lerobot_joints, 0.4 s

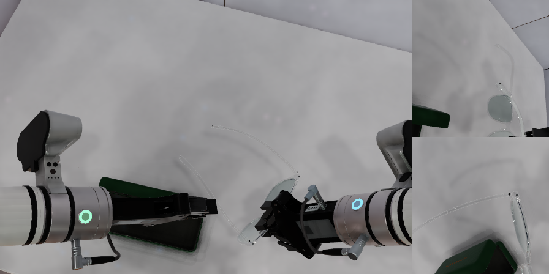R joints 38 85 -135 -93 -95 -48 255, 279 -22 125, 2 61 -79, -54 -66 -52, 4. L joints 10 -103 106 113 107 58 -205, 272 60 179, 35 -74 -58, 7 -60 80, 17. Camera 100 21 785, 40 8 -91, 20 -98 0
{"right_j1.pos": 37.7, "right_j2.pos": 84.6, "right_j3.pos": -135.4, "right_j4.pos": -93.2, "right_j5.pos": -95.0, "right_j6.pos": -47.9, "right_j7.pos": 254.7, "right_grip.pos": 7, "left_j1.pos": 9.6, "left_j2.pos": -103.3, "left_j3.pos": 105.5, "left_j4.pos": 113.1, "left_j5.pos": 107.0, "left_j6.pos": 58.3, "left_j7.pos": -204.9, "left_grip.pos": 27}

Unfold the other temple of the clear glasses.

{"right_j1.pos": 37.7, "right_j2.pos": 84.6, "right_j3.pos": -135.5, "right_j4.pos": -93.3, "right_j5.pos": -95.2, "right_j6.pos": -47.8, "right_j7.pos": 254.9, "right_grip.pos": 0, "left_j1.pos": 10.7, "left_j2.pos": -101.7, "left_j3.pos": 104.2, "left_j4.pos": 114.2, "left_j5.pos": 104.9, "left_j6.pos": 58.8, "left_j7.pos": -204.5, "left_grip.pos": 26}
